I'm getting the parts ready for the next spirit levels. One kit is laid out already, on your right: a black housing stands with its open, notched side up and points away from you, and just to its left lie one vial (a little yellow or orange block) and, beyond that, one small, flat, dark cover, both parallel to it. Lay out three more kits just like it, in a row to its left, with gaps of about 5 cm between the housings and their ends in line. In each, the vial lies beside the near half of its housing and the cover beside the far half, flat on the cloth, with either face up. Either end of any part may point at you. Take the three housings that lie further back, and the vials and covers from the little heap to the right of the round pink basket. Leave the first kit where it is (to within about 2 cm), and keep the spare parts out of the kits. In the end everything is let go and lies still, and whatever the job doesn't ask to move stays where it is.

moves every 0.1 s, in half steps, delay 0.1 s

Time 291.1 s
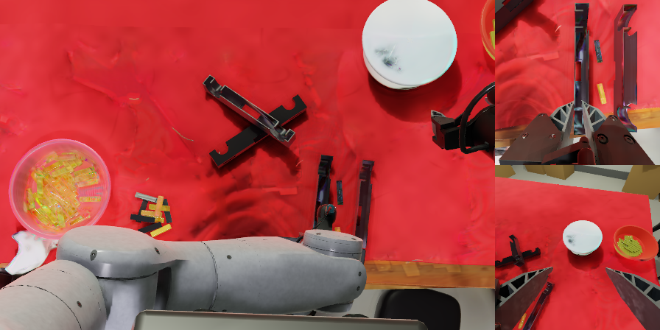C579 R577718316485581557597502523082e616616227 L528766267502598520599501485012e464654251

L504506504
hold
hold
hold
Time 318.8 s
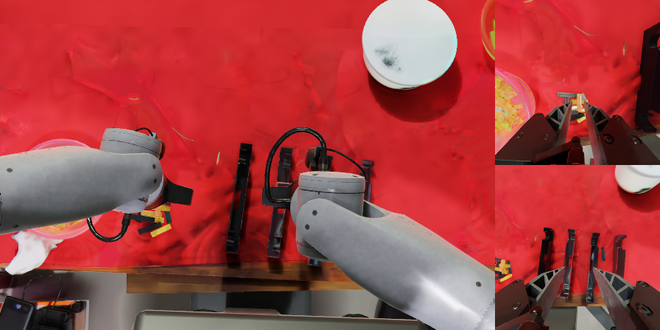C579 R527739288498597525600503497043e587647227 L461761287500600500598500478019e414636264

R650480507508488496500 L504506498
R652478509508488494500 L504500498
R652478507506490494500 L504500500
R642480508506490494500 L504500500
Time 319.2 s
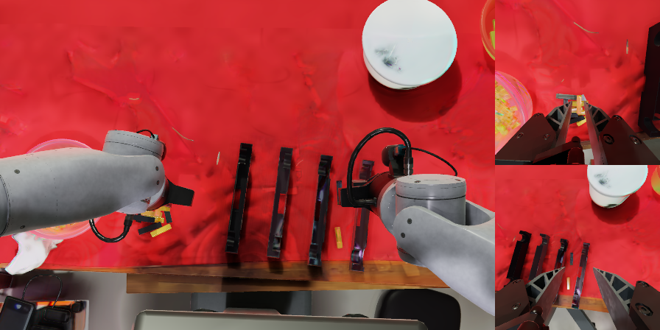C579 R554734290495595530600503506043e605632224 L461762287500600500598500479019e416637264

R632482508506490494500 L504500498
R596488502504494494500
R568492501502498494500
R530496499
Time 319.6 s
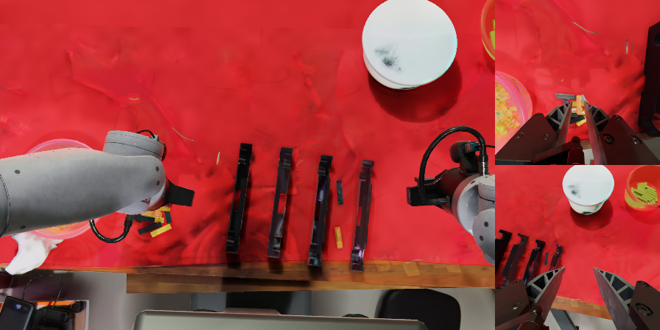C579 R572731291495594534599501511043e613620224 L461762286500600500598500478019e416637264

R516498501
R506500500
hold
hold
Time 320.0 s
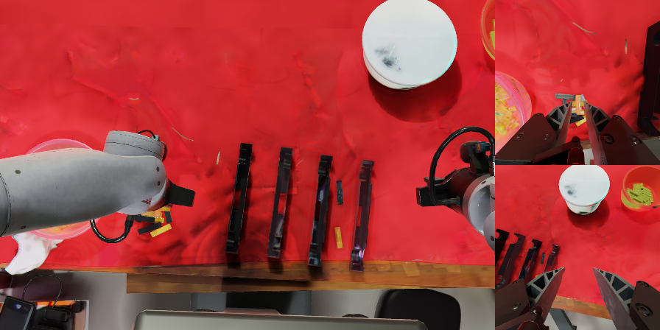C579 R574731291496594534599500511043e614619224 L462762286500600500598500478019e416637264

hold
hold
L500508500
L500516500
L498522500
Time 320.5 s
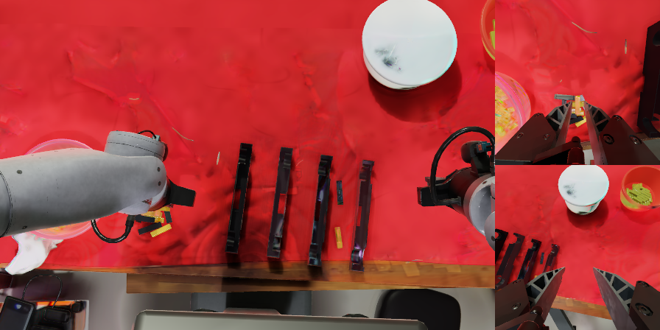C579 R574731291496594534599500511043e614619223 L462763287500600500598500478019e417638265

L498522500
L498516500
L498508500
hold
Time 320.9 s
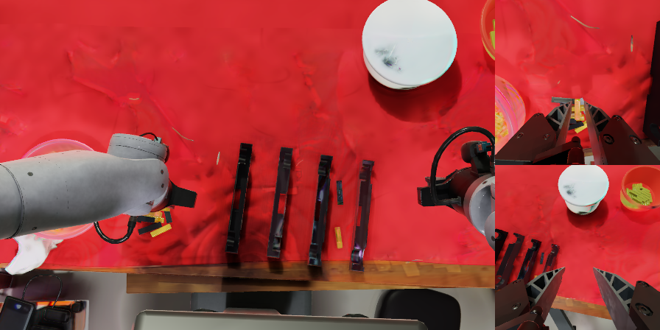C579 R574731291496594534599500511043e614619223 L462766287500600500598500478019e419640264

hold
hold
hold
L500500500500500500488
L500500500500500500488
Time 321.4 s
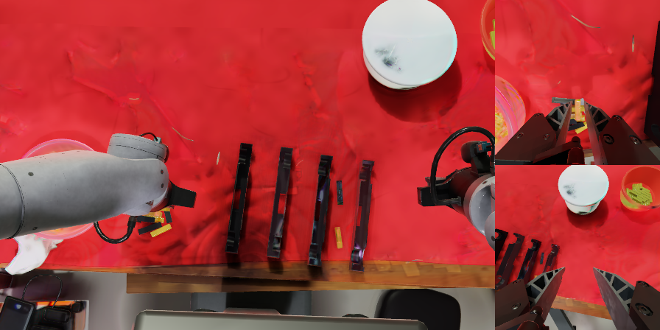C579 R574731291496594534599500511043e614619223 L462766287500600500598500478012e419640264

L500500500500500500495
hold
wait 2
L500490500
L500480500
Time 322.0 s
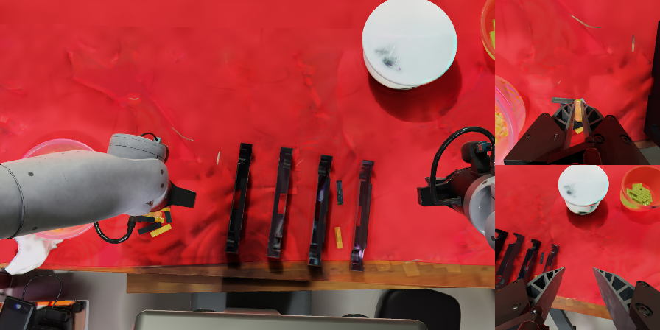C579 R574731291496594534599500511043e614619223 L462766286500600500598500478008e418639264

L504464500
L510452502500498500500
L540460496498496500500
L562476493496494500500
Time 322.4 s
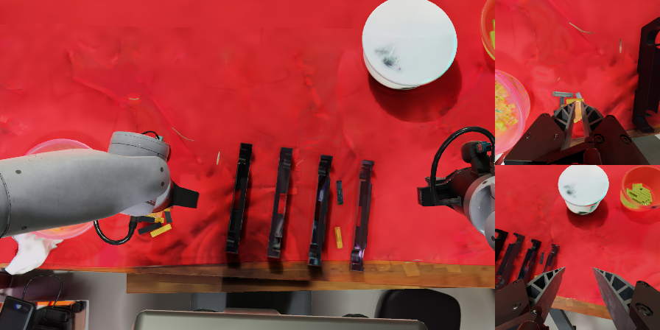C579 R574731291496594534599500511043e614619223 L464759285499600499598501480008e416638265

L564486493
L546492494498496498500
L520496497
L508498498
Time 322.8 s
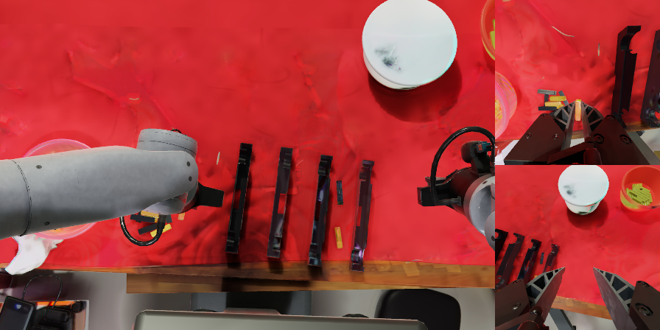C579 R574731291496594534599500511043e614619223 L474757284500600498598500482008e419639266

hold
hold
L514498499
L526500495
L565500489
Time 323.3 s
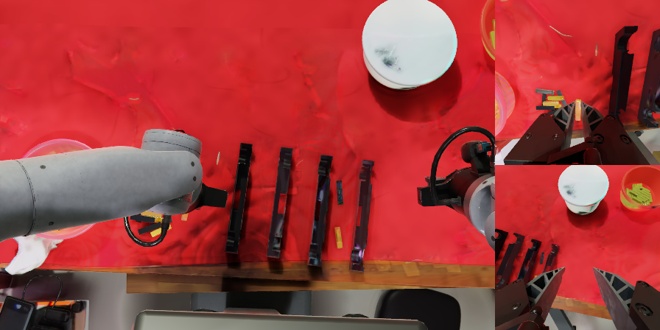C579 R574731291496594534599500511043e614619223 L476757284500600498598500482008e423641266

L591500484500498500500
L621500478498498498500
L629500474498496500500
L633500474
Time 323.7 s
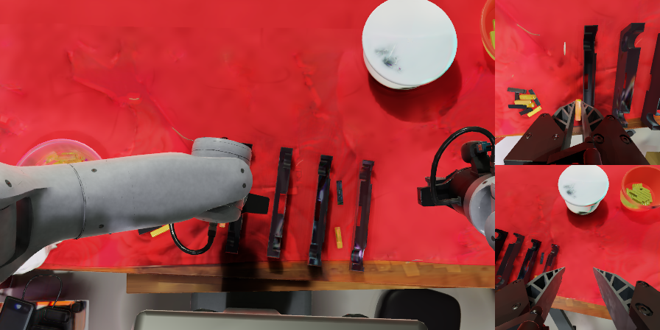C579 R574731291496594534599500511043e614619223 L496757280498600497599501485008e436646266

L635500474500498498500
L611520479e607522475
L591538482498498498500e610516469
L549550484
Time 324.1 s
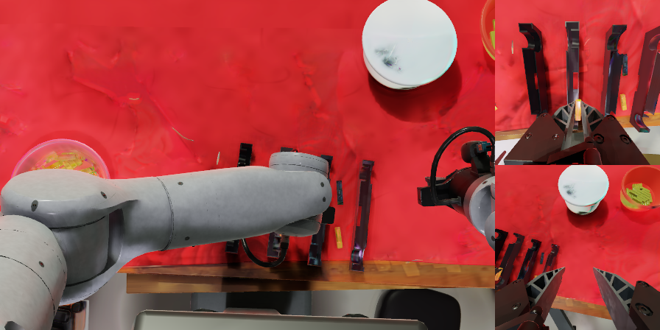C579 R574731291496594534599500511043e614619223 L519761276500600497599500486008e456650263

L522552493
L502538498
L498518498
L500506500
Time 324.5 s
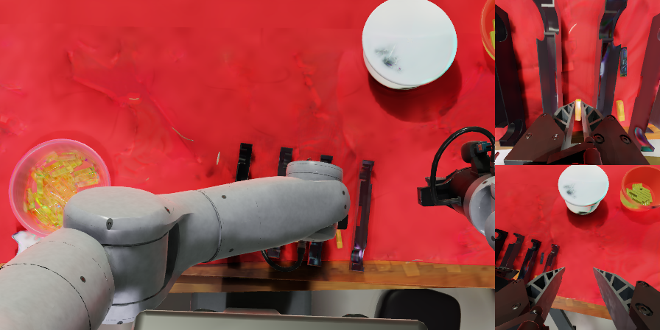C579 R574731291496594534599500511043e614619223 L522768275500600497599500487008e467650259

hold
hold
hold
hold
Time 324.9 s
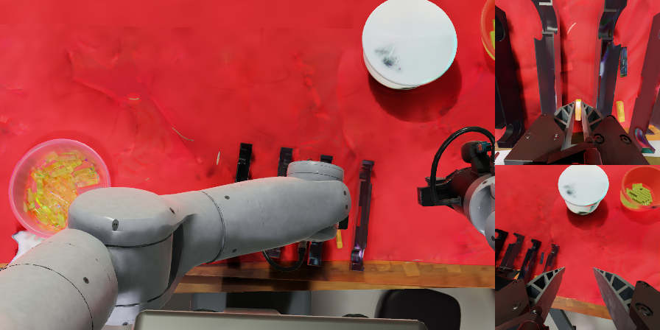C579 R574731291496594534599500511043e614619223 L522769275500600497599500486008e468650259

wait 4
L498500500500500502511
L498500500500500502511
L500500500500500500507
hold
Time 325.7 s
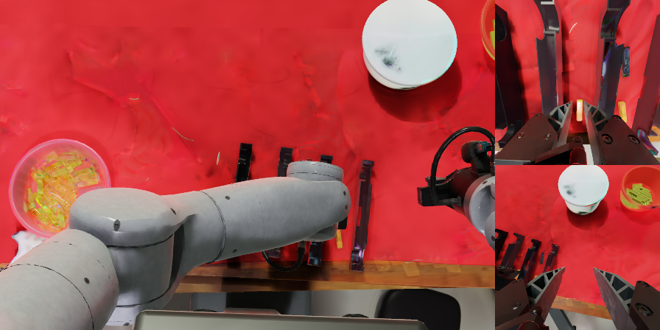C579 R574731291496594534599500511043e614619223 L522769275499600497599500487018e468650259

hold
hold
L500486500
L498472500
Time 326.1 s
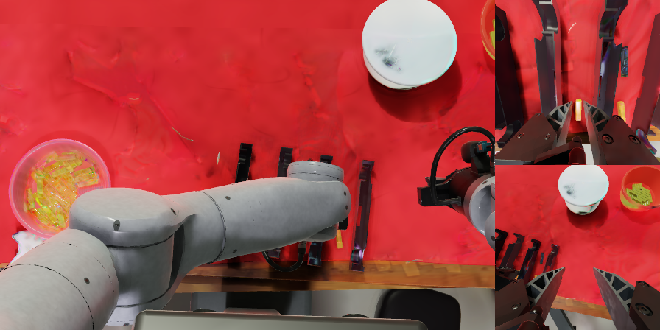C579 R574731291496594534599500511043e614619223 L522768275499600497599501486018e465650260

L482456505500486500500
L462446506502474500500
L428464509502456498500
L404486506500442498500
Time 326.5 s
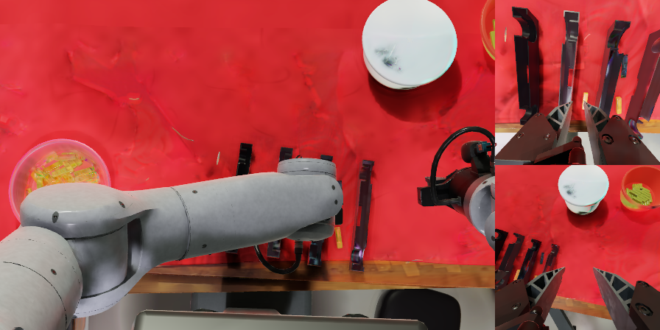C579 R574731291496594534599500511043e614619223 L516759276501600498600500504018e452651259

L380502507500434502500
L382502505500430502500
L380502505500430502500
L380502507500430502500e415490438
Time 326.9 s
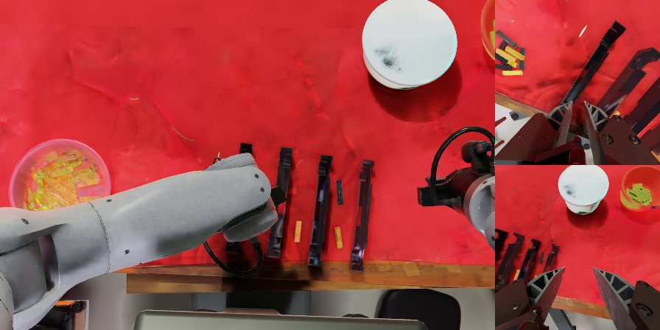C579 R574731291496594534599500511043e614619223 L493759277500600498586500551018e432651252

L378502506502430502500e423488434
L378502504502428500500
L376502504500428500500
L375502508500430502500
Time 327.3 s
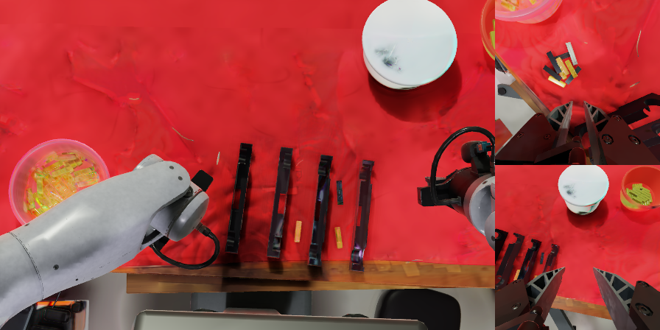C579 R574731291496594534599500511043e614619223 L469759279501600499549500587018e418648241

L396506507500442504500
L414510504502454502500
L450520502502472500500
L470528499500488502500
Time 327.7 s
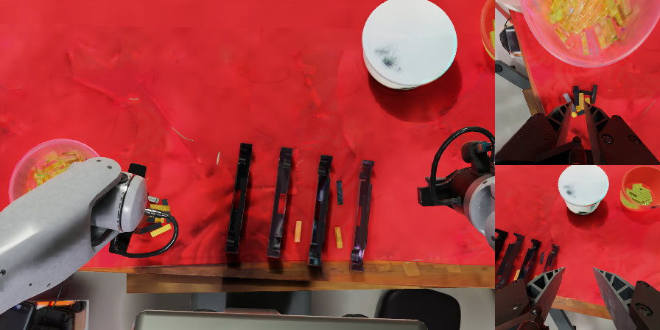C579 R574731291496594534599500511043e614619223 L452761280500600501518499598018e412646235

L494518500
L500506502
L502500504
L502498504
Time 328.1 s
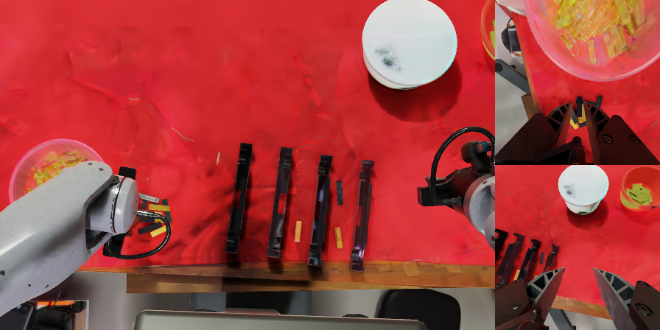C579 R574731291496594534599500511043e614619223 L451764280500600500517500599018e413646234

L502498504
L502500504
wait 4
L500508502
L500516502
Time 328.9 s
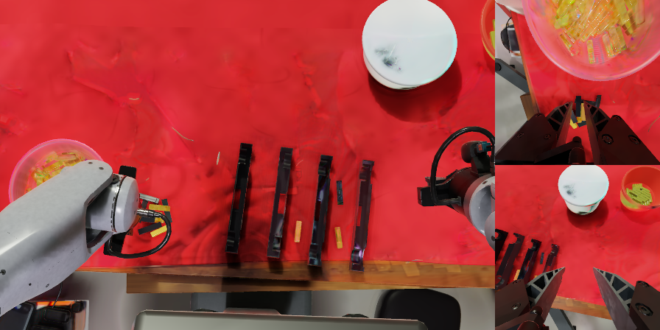C579 R574731291496594534599500511043e614619223 L451764280500600501516499599018e414647234

L500520500
L500520498
L500514498
L500508498
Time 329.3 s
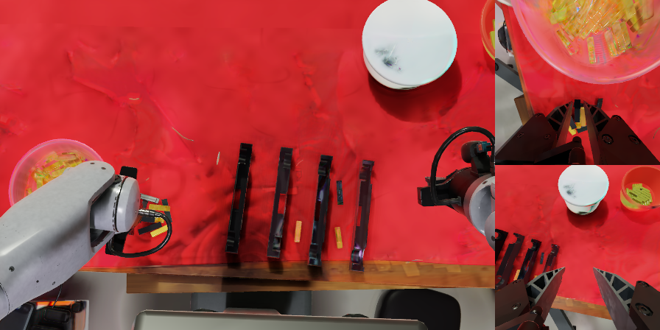C579 R574731291496594534599500511043e614619223 L451768280500600500516500599018e416648235

hold
hold
hold
hold
L502500500500500500490
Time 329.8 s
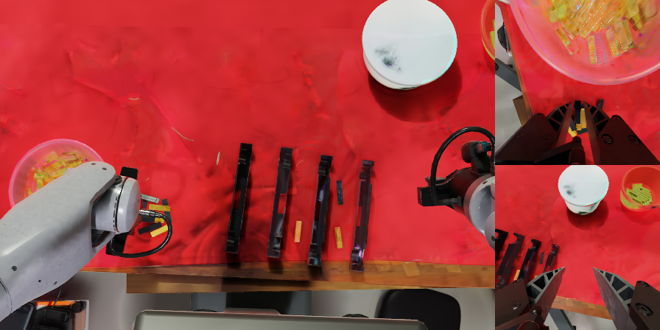C579 R574731291496594534599500511043e614619223 L451768280500600500516500599018e416648235

L500500500500500500490
L500500500500500500495
hold
hold
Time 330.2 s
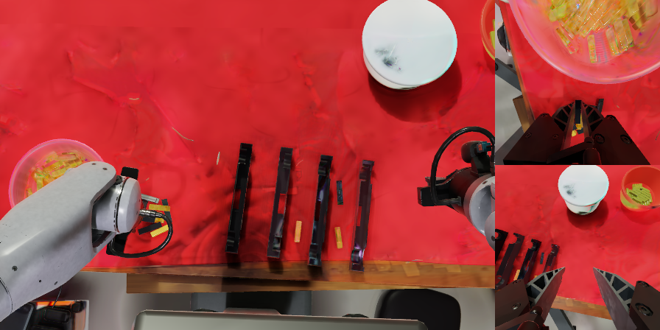C579 R574731291496594534599500511043e614619223 L452768280500600500516499599009e416648235

hold
L500490500
L500480500
L500460500500502500500
L500444500498506502500
L516458507500522500500
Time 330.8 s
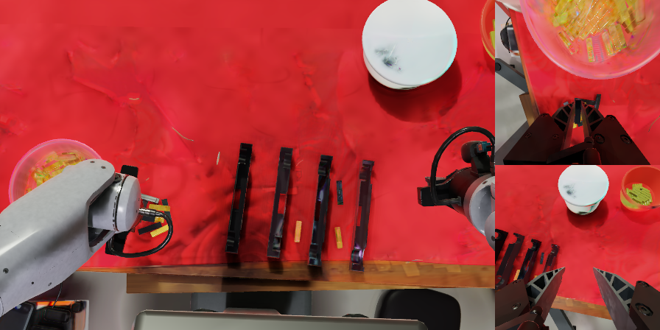C579 R574731291496594534599500511043e614619223 L452761280500600499518501598009e413646236

L531478513502534500500
L543488514500544500500
L553488518500552498500
L543492516500540498500
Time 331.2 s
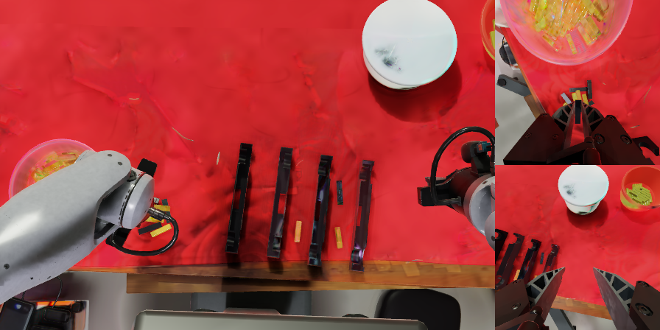C579 R574731291496594534599500511043e614619223 L460757282500600500548500588009e412645239

L528496511500524500500
L512498505500510500500
L506498502
hold
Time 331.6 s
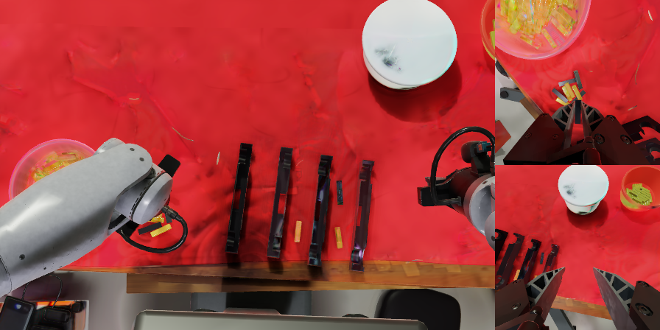C579 R574731291496594534599500511043e614619223 L463757284500600500556500583009e414646243

hold
L514500503500510500500
L526500507500520500500
L559500519500540500500
L583500530500558500500
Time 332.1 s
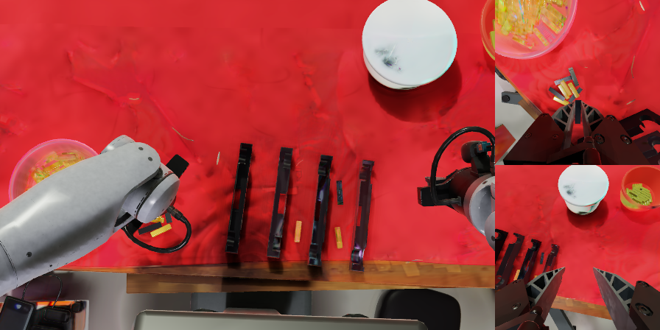C579 R574731291496594534599500511043e614619223 L468757285499600500569501573009e418647247

L606500539500570498500
L610500541502574500500
L612500543502576500500
L614498543500576500500
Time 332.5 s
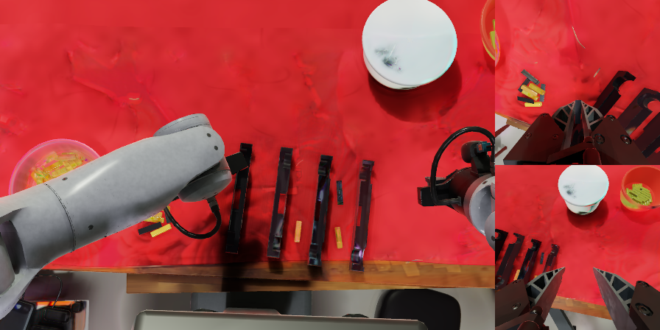C579 R574731291496594534599500511043e614619223 L489758292500600499596500527009e433648259

L598514541502566500500
L586528536502558500500
L547548520502536502500
L525558515502516502500
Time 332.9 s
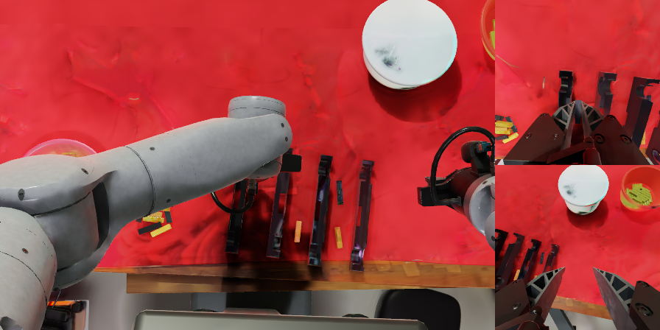C579 R574731291496594534599500511043e614619223 L507763299501600500599499487009e453648267

L502544502500504504500
L500520500
L500508500
L498504498
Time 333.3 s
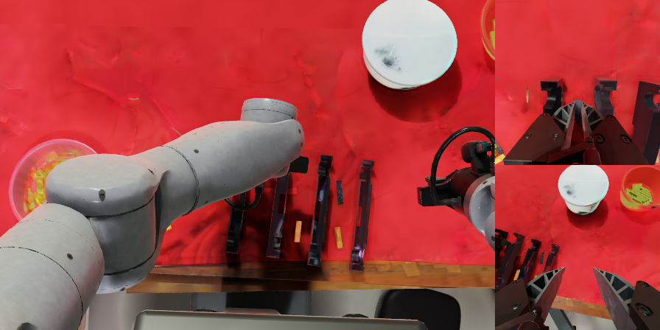C579 R574731291496594534599500511043e614619223 L507769299500600500599500486009e464647267

hold
hold
hold
L500500498500502500510
L500500498500502500510
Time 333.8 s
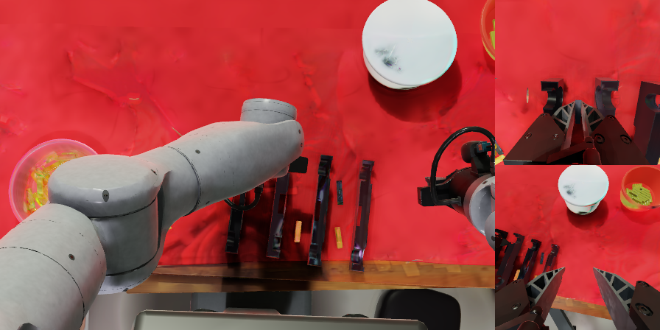C579 R574731291496594534599500511043e614619223 L507769299500600500599500485011e465647267

L500502498500500500507
hold
hold
hold
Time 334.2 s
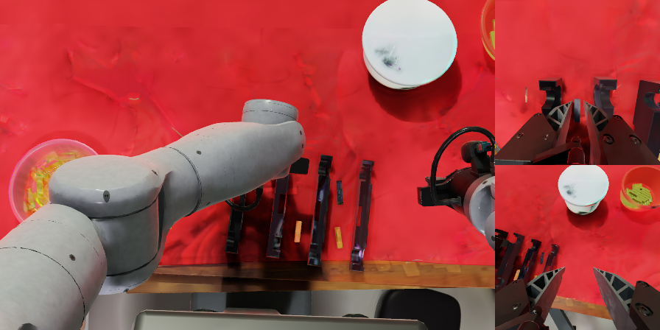C579 R574731291496594534599500511043e614619223 L507769299500600500599500485019e463647267

hold
L496486500
L496470500
L476452491500514498500
L457442484500528498500
L413462468500548500500
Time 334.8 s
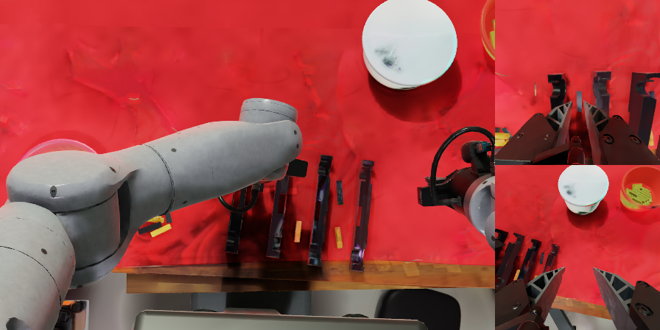C579 R574731291496594534599500511043e614619223 L503761296500600500597500476019e449646268

L388486455500562500500
L366500444500568502500
L367500442500572502500
L367500442500570502500
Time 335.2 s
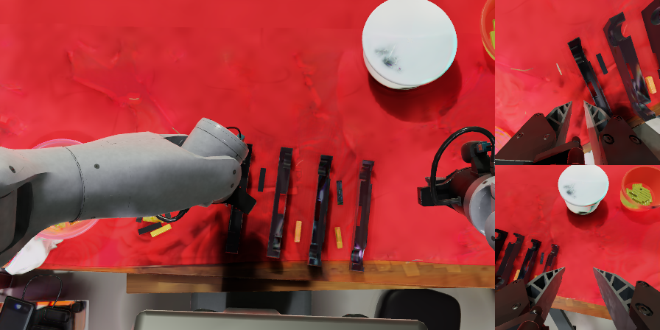C579 R574731291496594534599500511043e614619223 L481759286501600500574500433019e428640270

L367498442500570502500
L382502451500560502500
L400504457498552502500
L439514475500532502500
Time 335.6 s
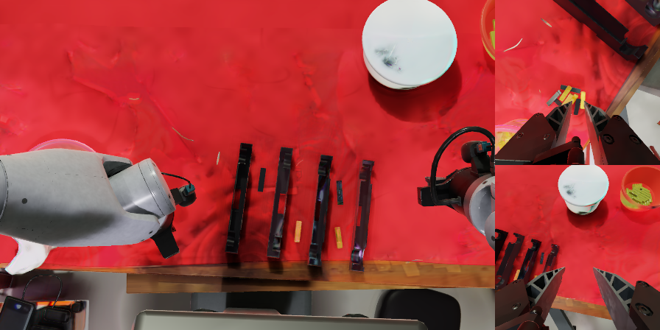C579 R574731291496594534599500511043e614619223 L458760275501600500536500407019e416632271

L468526491500512502500e500508492
L494518498e504512490
L500506498
hold
